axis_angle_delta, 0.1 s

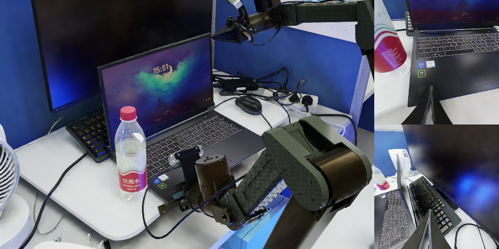R 549 -182 224, 50 84 -22, 85 -52 -2, 0. L 316 210 26, 86 -24 -45, -27 -96 0, 0. Camera -214 755 653, 59 -63 -51, -73 -68 0

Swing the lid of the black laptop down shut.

right position: 0.3 0.7 0.4; rotation: 0.17 0.12 0.98 2.1
left position: 0.1 0.0 -0.5; rotation: 0.12 0.99 0.09 0.8
